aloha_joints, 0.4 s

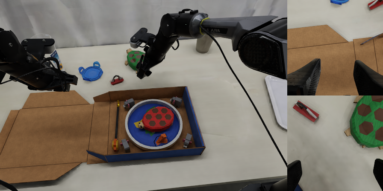R joints 27 131 -103 11 45 -34, 460 -12 87, 26 32 -91, 82 -58 3, 95. L joints -4 82 -47 -6 35 8, 317 259 164, 40 -6 -92, -17 -99 -1, 44. Camera -49 37 548, 63 -4 -78, -9 -100 -2
[-0.075, 1.434, -0.826, -0.099, 0.620, 0.145, 0.45, 0.471, 2.283, -1.803, 0.200, 0.778, -0.588, 0.96]

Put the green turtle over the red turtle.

[-0.075, 1.434, -0.826, -0.099, 0.620, 0.145, 0.45, 0.466, 2.431, -2.009, 0.098, 0.726, -0.302, 0.97]
